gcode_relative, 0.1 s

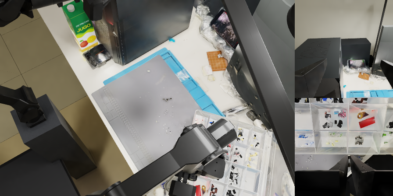R 329 -212 152, 2 -1 -100, -73 -68 0, 3. L 359 226 455, 98 0 -19, -1 -100 -3, 86. Camera 160 -288 948, 21 36 -91, 86 -51 0

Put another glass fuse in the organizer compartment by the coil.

T1 G91 G1 X-0.6 Y-4.0 Z-12.5 A0.0 B0.0 C0.1 S0.5
